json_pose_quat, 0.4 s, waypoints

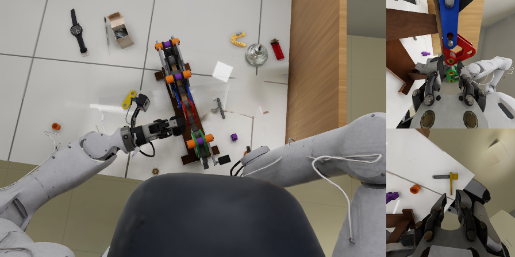R 247 -209 69, 0 -25 -97, -82 -55 15, 20. L 379 72 161, 41 -91 0, -1 0 100, 26. Camera 177 14 1030, 21 2 -98, 11 -99 0
{"right": {"position": [0.247, -0.209, 0.069], "rotation": [0.114, 0.878, -0.462, 0.058], "gripper": 0.020}, "left": {"position": [0.379, 0.072, 0.161], "rotation": [0.691, 0.692, 0.147, 0.152], "gripper": 0.026}}

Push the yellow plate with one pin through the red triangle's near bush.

{"right": {"position": [0.245, -0.219, 0.030], "rotation": [0.114, 0.878, -0.461, 0.058], "gripper": 0.021}, "left": {"rotation": [0.690, 0.692, 0.147, 0.153]}}
